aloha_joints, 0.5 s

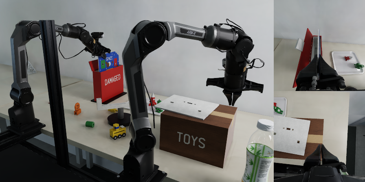R joints -46 86 -69 19 65 -59, 273 -485 218, 41 5 -91, 11 -99 0, 4. L joints -7 99 -79 17 27 -24, 491 264 266, 78 5 -62, 7 -100 1, 5. Camera -507 -614 491, 79 52 -31, 55 -84 0
[-0.117, 1.728, -1.380, 0.299, 0.477, -0.417, 0.05, -0.798, 1.509, -1.207, 0.337, 1.133, -1.021, 0.04]

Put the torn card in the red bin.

[-0.114, 1.732, -1.316, 0.339, 0.400, -0.447, 0.00, -0.798, 1.509, -1.207, 0.337, 1.133, -1.021, 0.03]
